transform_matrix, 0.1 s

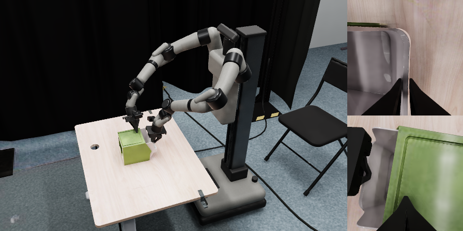R 525 41 140, -5 50 -86, 99 11 1, 0. L 444 72 67, 18 -14 -97, -98 1 -19, 10. Camera 861 1486 1246, -29 -77 -56, -93 36 0
right matrix: -0.097 0.994 -0.049 0.525 0.858 0.109 0.502 0.041 0.505 0.007 -0.863 0.140; gripper: 0.000
left matrix: -0.038 -0.983 0.181 0.444 -0.990 0.013 -0.140 0.072 0.135 -0.185 -0.973 0.067; gripper: 0.010

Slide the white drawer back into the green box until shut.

right matrix: -0.094 0.994 -0.053 0.524 0.861 0.108 0.497 0.038 0.499 0.002 -0.866 0.134
left matrix: -0.053 -0.981 0.189 0.455 -0.989 0.025 -0.145 0.071 0.138 -0.194 -0.971 0.067; gripper: 0.000
